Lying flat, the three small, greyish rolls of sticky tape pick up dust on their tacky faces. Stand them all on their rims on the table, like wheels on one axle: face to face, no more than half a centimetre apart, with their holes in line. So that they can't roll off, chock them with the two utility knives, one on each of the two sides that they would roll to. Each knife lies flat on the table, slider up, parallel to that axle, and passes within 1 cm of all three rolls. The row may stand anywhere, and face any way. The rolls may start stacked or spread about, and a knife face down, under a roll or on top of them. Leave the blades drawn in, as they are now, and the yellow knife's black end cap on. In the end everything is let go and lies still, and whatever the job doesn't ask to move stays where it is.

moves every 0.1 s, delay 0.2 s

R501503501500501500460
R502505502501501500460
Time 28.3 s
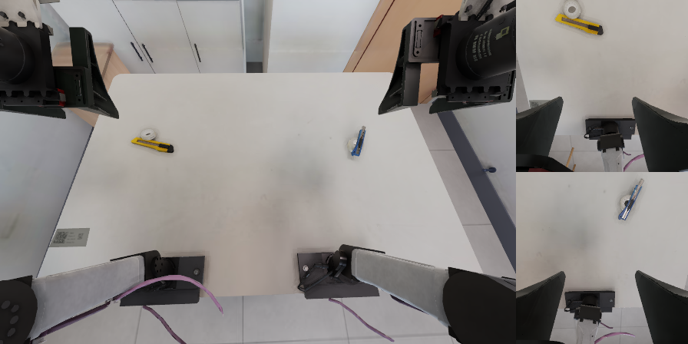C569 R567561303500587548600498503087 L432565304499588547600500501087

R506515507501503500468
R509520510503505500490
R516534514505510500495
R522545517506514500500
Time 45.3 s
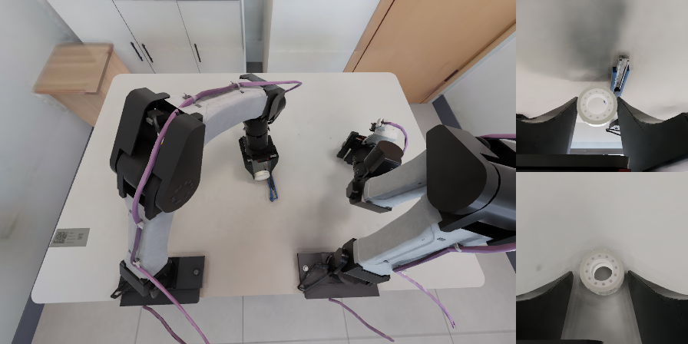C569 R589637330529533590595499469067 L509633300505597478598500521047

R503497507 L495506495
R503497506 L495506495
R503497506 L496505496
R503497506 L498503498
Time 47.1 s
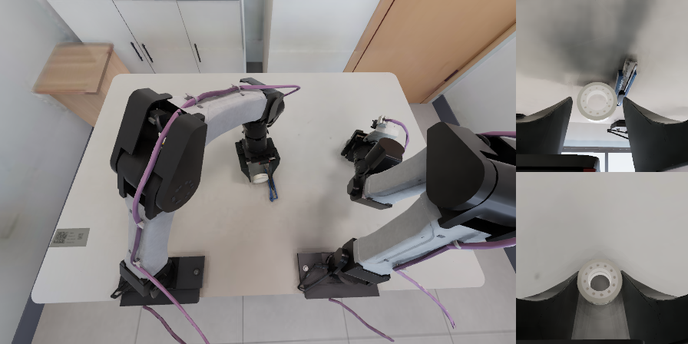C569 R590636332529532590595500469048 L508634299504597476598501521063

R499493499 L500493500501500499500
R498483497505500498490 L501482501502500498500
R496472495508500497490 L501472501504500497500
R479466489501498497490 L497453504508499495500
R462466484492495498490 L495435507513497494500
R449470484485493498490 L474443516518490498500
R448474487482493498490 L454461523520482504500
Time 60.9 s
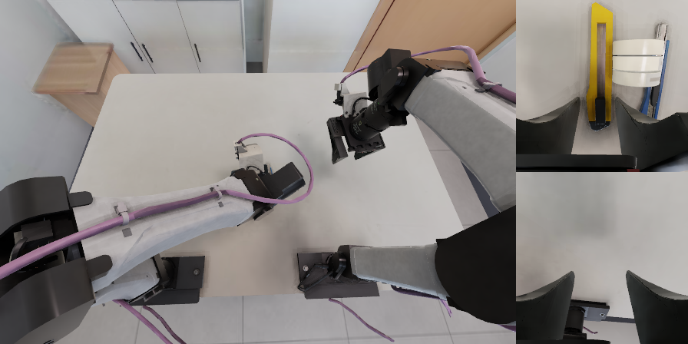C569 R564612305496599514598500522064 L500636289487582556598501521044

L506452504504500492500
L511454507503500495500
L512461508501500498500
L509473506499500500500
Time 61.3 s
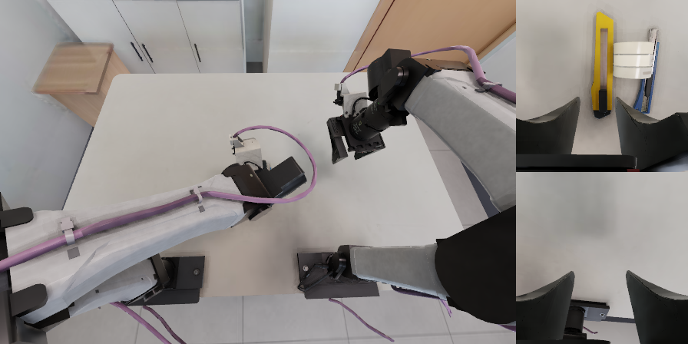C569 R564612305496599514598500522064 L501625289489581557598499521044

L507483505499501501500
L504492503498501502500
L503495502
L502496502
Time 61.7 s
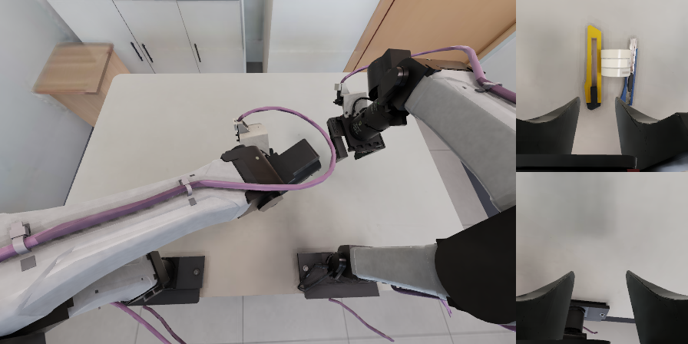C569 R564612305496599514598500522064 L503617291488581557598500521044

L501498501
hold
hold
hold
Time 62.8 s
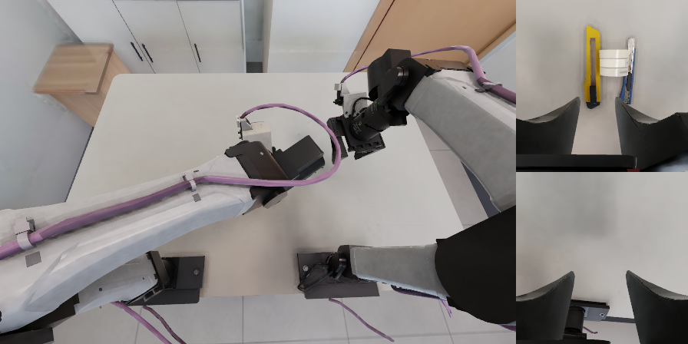C569 R564612305496599514598500522064 L504616291488582556598501520044

hold
hold
hold
hold
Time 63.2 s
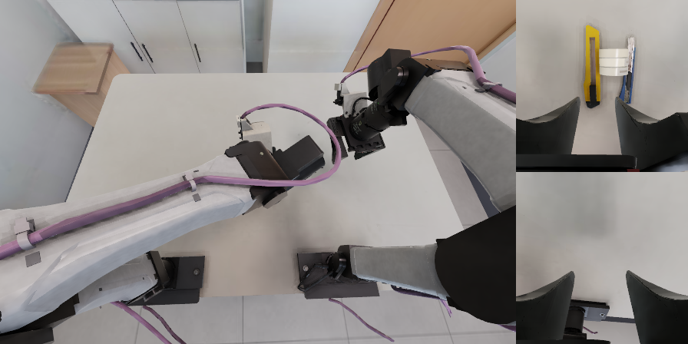C569 R564612305496599514598500522064 L504616291488582556598501520044

done
